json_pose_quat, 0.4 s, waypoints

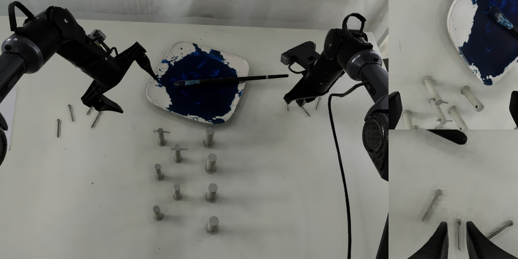R 483 -286 36, 10 3 -99, 50 -87 3, 16. L 421 128 140, 8 -49 -87, 54 -71 45, 99. Camera 4 0 716, 49 -1 -87, 2 -100 2
{"right": {"position": [0.483, -0.286, 0.036], "rotation": [0.001, 0.964, 0.260, 0.054], "gripper": 0.016}, "left": {"position": [0.421, 0.128, 0.140], "rotation": [0.253, 0.924, 0.284, -0.032], "gripper": 0.099}}

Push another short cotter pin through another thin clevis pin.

{"right": {"position": [0.484, -0.289, 0.031], "rotation": [-0.012, 0.967, 0.250, 0.053], "gripper": 0.017}, "left": {"rotation": [0.253, 0.925, 0.283, -0.032], "gripper": 0.100}}
